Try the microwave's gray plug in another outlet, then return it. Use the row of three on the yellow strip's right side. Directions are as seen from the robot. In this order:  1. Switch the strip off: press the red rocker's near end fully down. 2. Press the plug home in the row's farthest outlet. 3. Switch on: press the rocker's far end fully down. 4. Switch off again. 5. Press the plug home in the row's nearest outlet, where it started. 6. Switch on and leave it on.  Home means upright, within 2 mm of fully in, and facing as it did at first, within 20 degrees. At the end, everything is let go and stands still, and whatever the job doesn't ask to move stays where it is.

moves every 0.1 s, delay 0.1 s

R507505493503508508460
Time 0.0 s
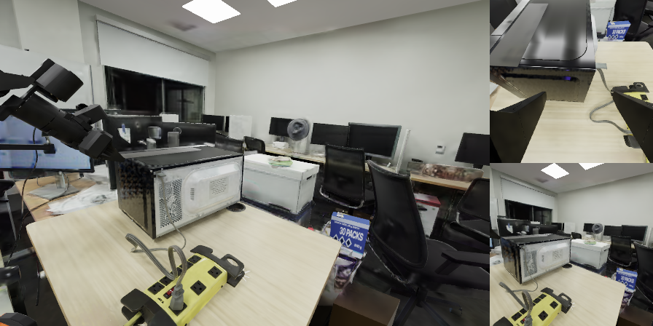C514 R412533378545565562580501441086

R515510487505516515460
R522515480508525522460
R525517476509529525460
R528519472512534529472
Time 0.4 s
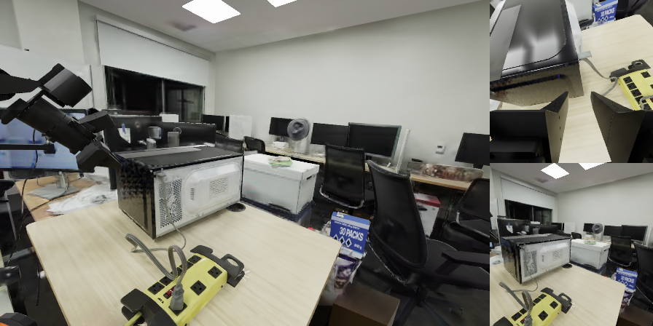C514 R419538372545570555560522423022

R530520469514538531486
R532523466516542532500
R533523464517545532500
R533523460517548532500
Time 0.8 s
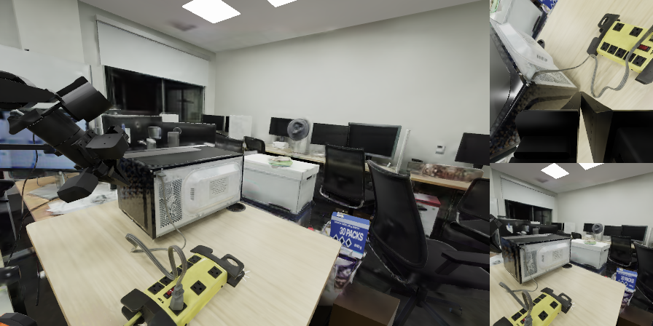C514 R432546358541579545496551414000

R533524459518550533500
R532524459518550531500
R530524459518551530500
R528522460518549528500
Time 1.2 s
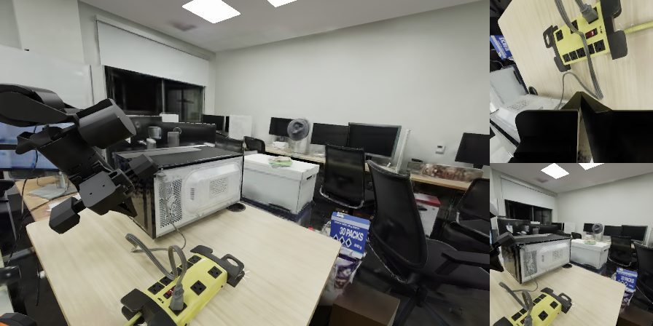C514 R445557341534586538423549458000

R526521461518548526500
R523519464516544524500
R520518468514541522500
R517513473512534518500
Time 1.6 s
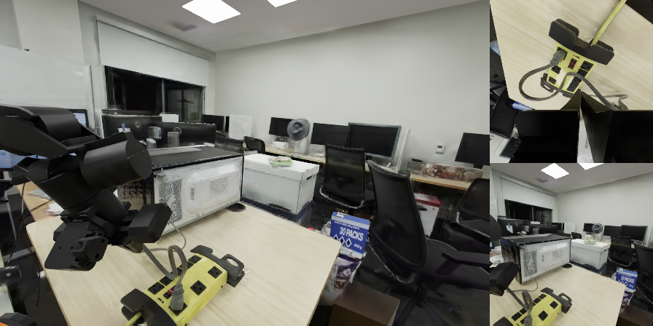C514 R455566325527588538405518526000

R514512476510529515500
R508506487506516508500
R502502496502505502500
hold
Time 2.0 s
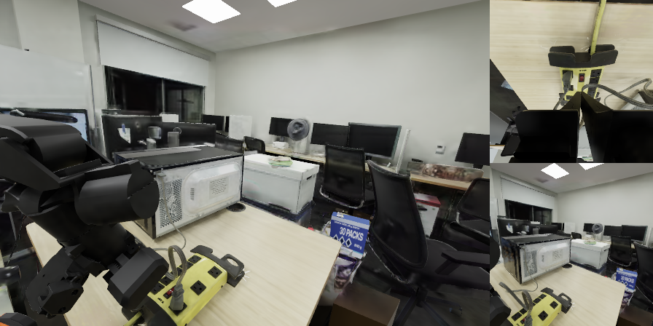C514 R458571317525589539418498557000

hold
hold
hold
R503508507501505499500
R506518513502509498500
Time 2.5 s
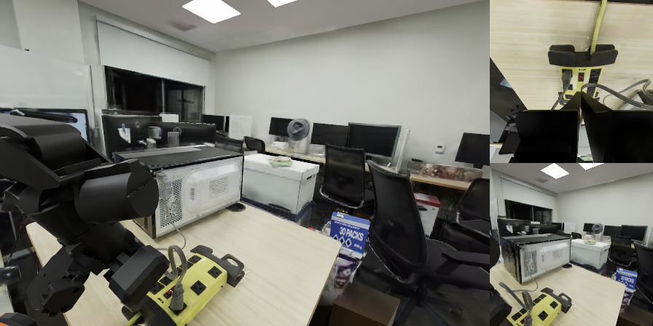C514 R459571318525589539417499556000

R509531522504515497500
R512538527505518496500
R511538528505518496500
R510534525505517496500
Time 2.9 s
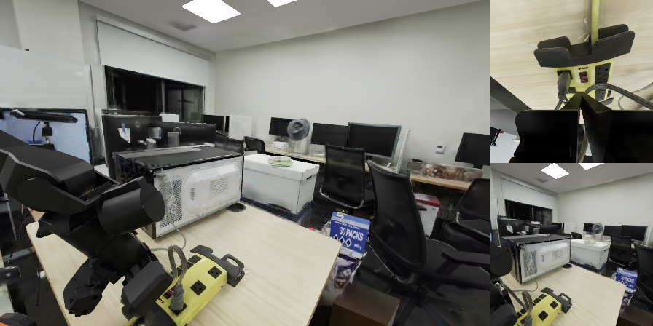C514 R462584327537585537431499572000

R508525517503511498500
R505517512502507499500
R503507505
R501502502
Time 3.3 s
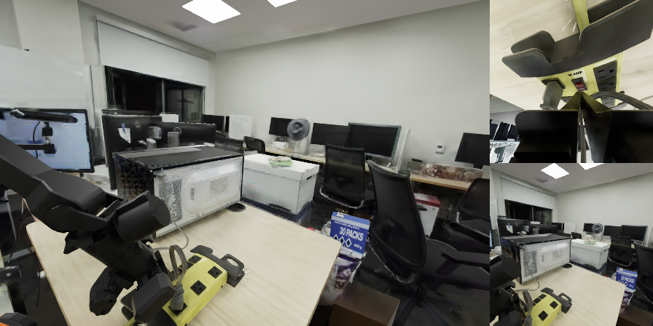C514 R464593333545583534442498581000

hold
hold
hold
hold
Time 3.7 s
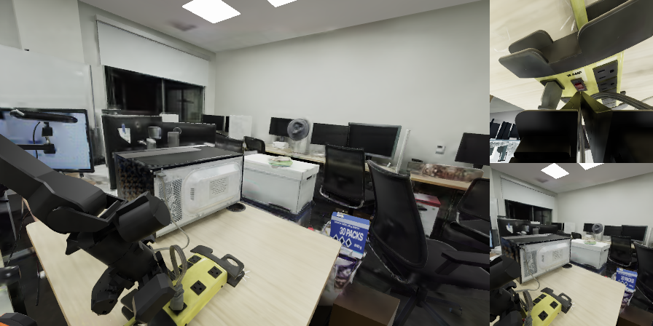C514 R464593333545583533442498582000

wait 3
R501504499
R501506499
R500507499
R500505500
R499504500
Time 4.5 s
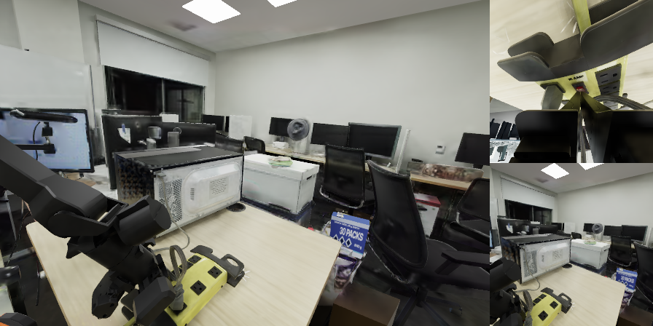C514 R465595333545583533442499582000

R499505500
R499505499
R498504500
R499498499
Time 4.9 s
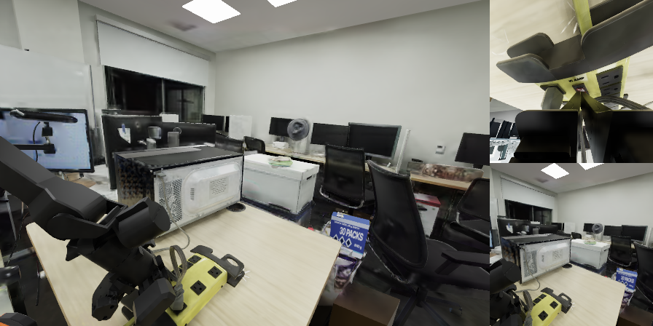C514 R465595333546582534442499582000

R498493498
R495491488499494503500
R492490479498489505500
R497493475498485507540
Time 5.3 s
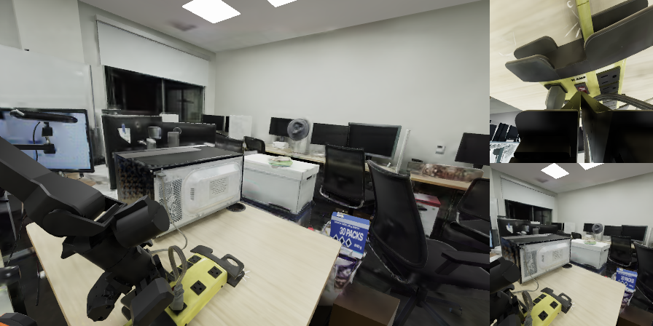C514 R463593330542584535439498579000

R504497476499484508540
R510500483499483508537
R512503488499483508515
R514504499499486506500
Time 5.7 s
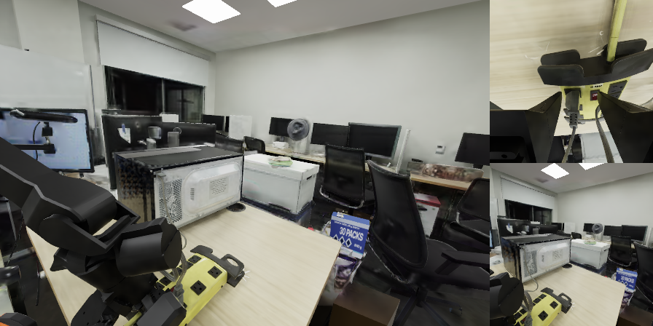C514 R466592321524588541423491563046

R513505507500490505500
R511506512500495503500
R509505512
R506504510
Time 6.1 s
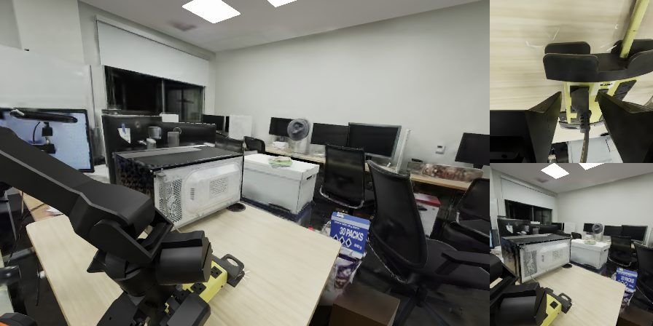C514 R470594324513589543416486553046

R505503507
R503501503
hold
hold
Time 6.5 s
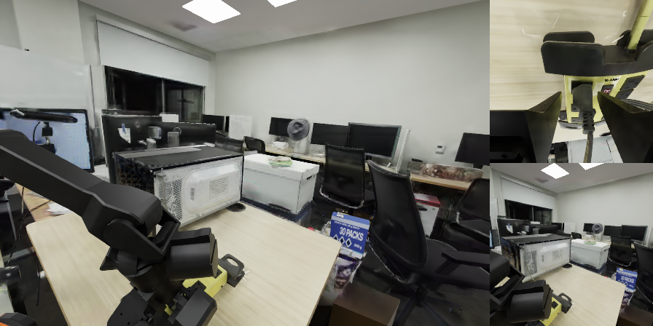C514 R472595326513589543416487553046

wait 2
R500500499
R499501499
R499501499500500500460
R499501499500500500460
R500500500500500500471
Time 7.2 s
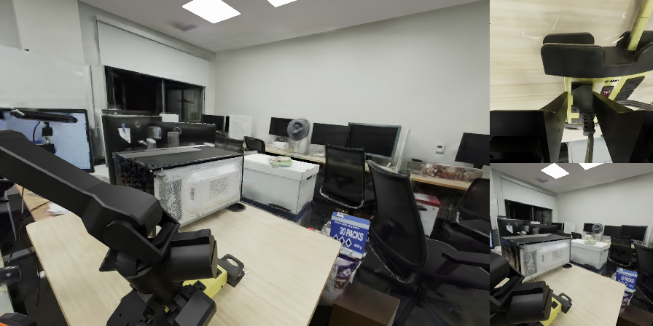C514 R472596326513589543417486553024

R501500500500500500482
R501499500500500499482
R500500500500500499483
R501496500
R503490501501500498490
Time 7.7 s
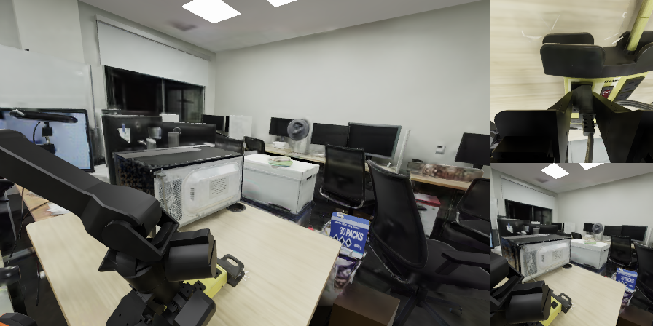C514 R472596326513589543417486553019

R503488501
R503486501501500498490
R504484501502500497490
R504482501502501497490
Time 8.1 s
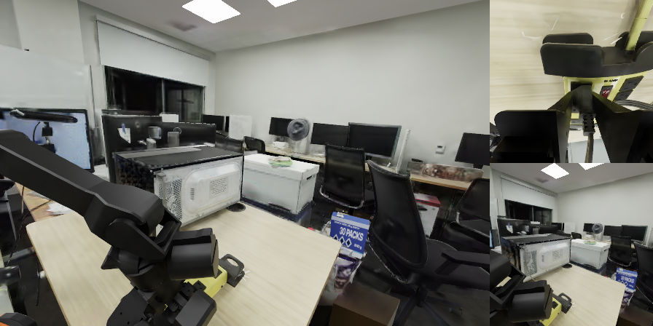C514 R472595326512590542417486553019

R504480500501500497490
R504479499501500497490
R505478504502500497490
R505495509502500501490
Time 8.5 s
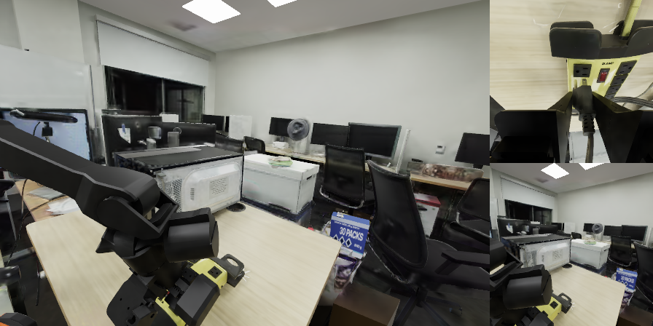C514 R474587326516588544416489554019

R512498521
R518497531
R521500538
R523501539
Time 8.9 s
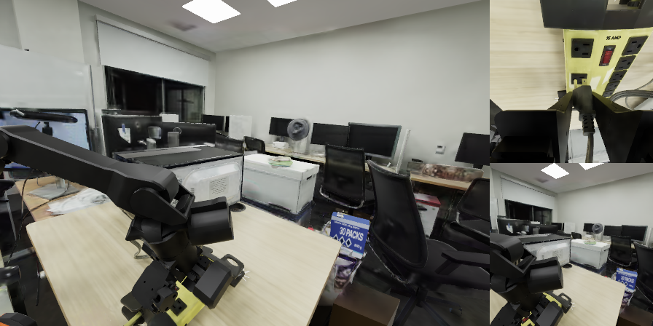C514 R479587336515588545416487553019

R520503533
R516503527501500500490
R510502517
R506502510
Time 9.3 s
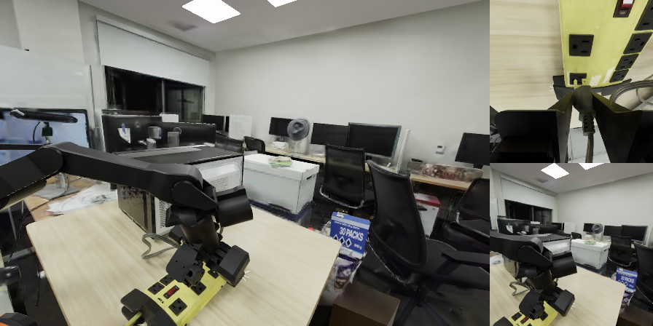C514 R486588348515588546416487553019

R502501505
hold
hold
hold
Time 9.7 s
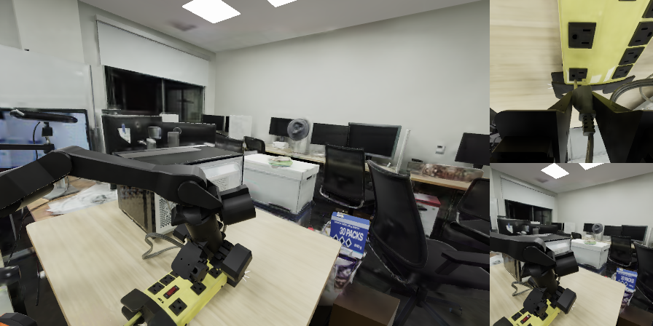C514 R487589350515588546416486553019

hold
R501503499501501500490
R501507498
R500509498
R499509499
R499508500
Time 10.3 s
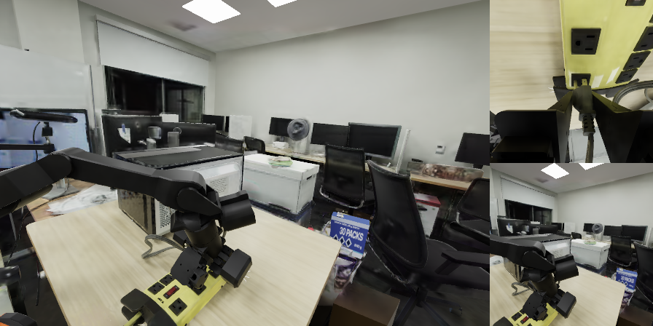C514 R488592349515588546417486554019

R500508501
R498509500
R498509499499500501490
R497510499
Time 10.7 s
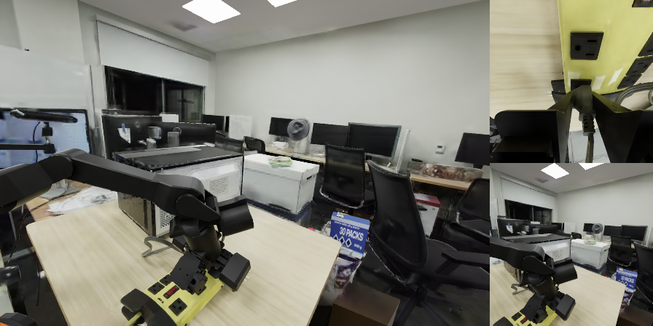C514 R487594350516587546417486554019

R496511499499500502490
R496513498
R495515498498500503490
R494518498498500504490
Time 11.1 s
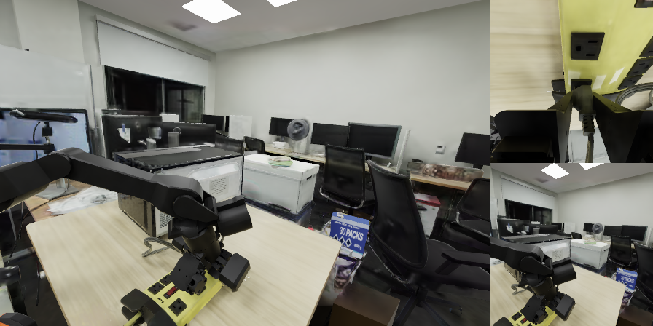C514 R487594349517587547416487553019

R494519498498500505490
R493521498498500505490
R492522498498500505490
R492524497497500505490
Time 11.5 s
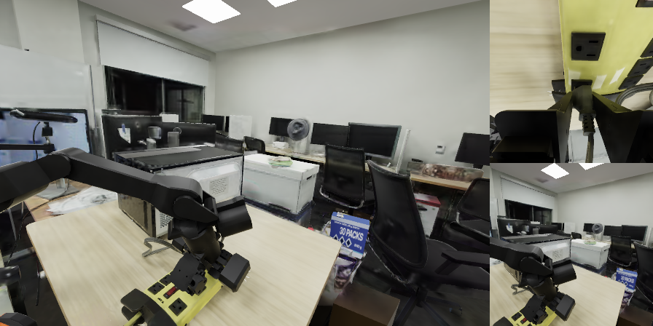C514 R487594350517587547416488553019

R492524497497500505490
R491526498497500506490
R491525497498500506490
R490527496497500506490
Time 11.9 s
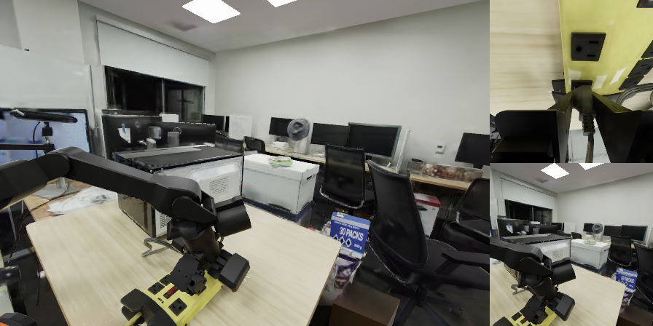C514 R487595350517587547416488553019

R490526496497500506490
R489528496497500507490
R500500500500500500490
R500500500
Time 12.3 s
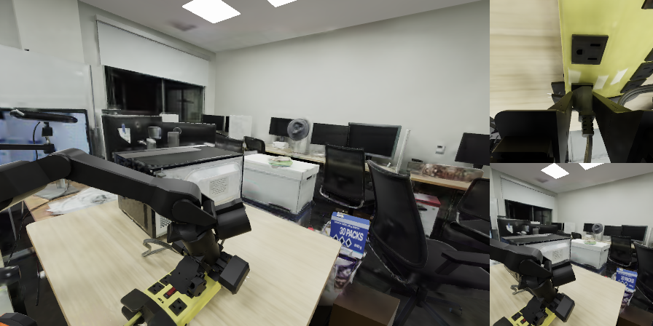C514 R487596350518587547416488553019

R497509499
R495515498498500504490
R494515498498500504490
R495514498498500504490
R495515498498500504490
R496515498498500503490
R495515498499500504490
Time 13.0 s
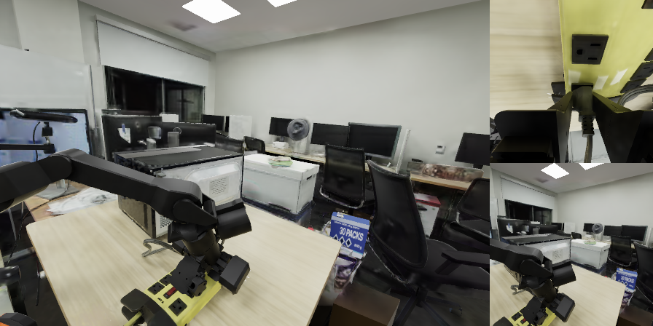C514 R487596350517587547416488553019

R495515498499500504490
R494515498498500504490
R495515498498500503490
R495515498498500503490
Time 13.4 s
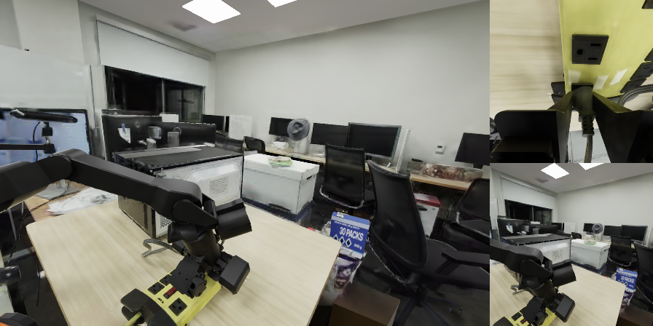C514 R487596350517587547416488553019

R495515498498500504490
R498499500500501502490
R504482503501501499490
R502490501
R501496501
R500498501500500500524
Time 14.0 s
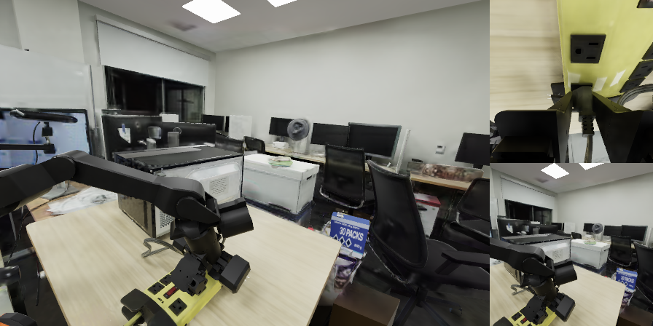C514 R487596350515588545417487554019

R501499500500500500524
R500499500501500500522
hold
hold
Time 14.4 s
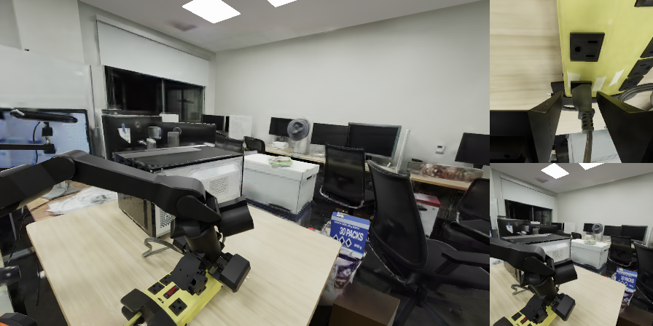C514 R487595350515588545417486554043

hold
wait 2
R498500496
R495498492
R489495485499500499500
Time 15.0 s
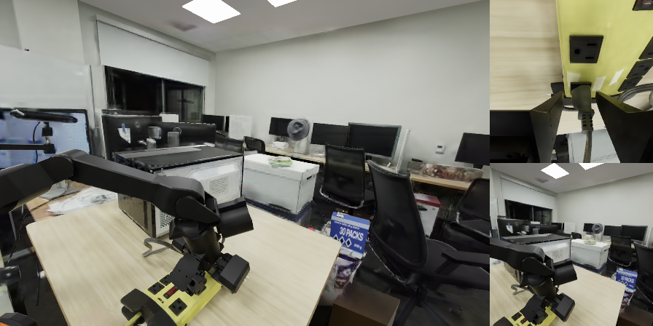C514 R487595349515588546417486554042

R484493480498500497500
R472494480497500495460
R464496480496501494460
R464500483495501494474
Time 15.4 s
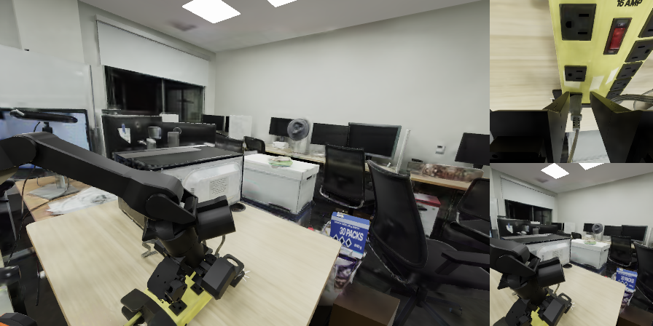C514 R478592341519588543417491555015

R470503484495500494500
R480504490497500496500
R487505494
R494503498
